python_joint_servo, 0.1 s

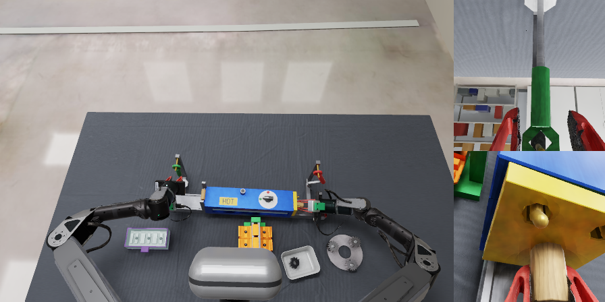R joints 11 120 -91 -115 38 55, 450 -273 84, 24 87 -43, 93 -7 37, 21. L joints -31 133 -53 57 79 98, 522 219 199, 71 -4 -70, 7 100 1, 29. Camera 62 -3 1261, 48 2 -88, -1 -100 -2
right.servo_j([0.193, 2.091, -1.595, -2.000, 0.658, 0.964])
right.gripper.move(0.021)
left.servo_j([-0.539, 2.314, -0.922, 0.989, 1.383, 1.704])
left.gripper.move(0.029)

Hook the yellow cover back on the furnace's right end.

right.servo_j([0.192, 2.093, -1.589, -2.000, 0.652, 0.959])
right.gripper.move(0.000)
left.gripper.move(0.030)
